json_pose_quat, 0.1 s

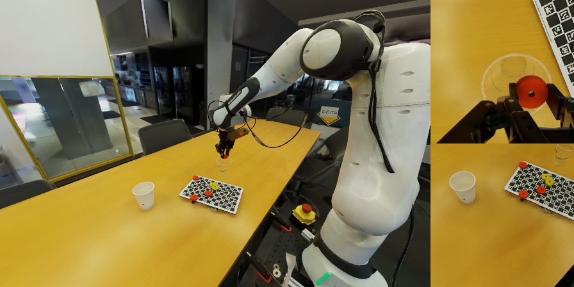R 565 -157 155, 1 -4 -100, 10 99 -4, 37. Camera 101 452 591, 60 -68 -43, -74 -68 3
{"arm": {"position": [0.565, -0.157, 0.155], "rotation": [0.006, 0.050, 0.999, -0.019], "gripper": 0.037}}

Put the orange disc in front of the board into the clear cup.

{"arm": {"position": [0.570, -0.162, 0.147], "rotation": [0.001, 0.042, 0.999, -0.001], "gripper": 0.000}}
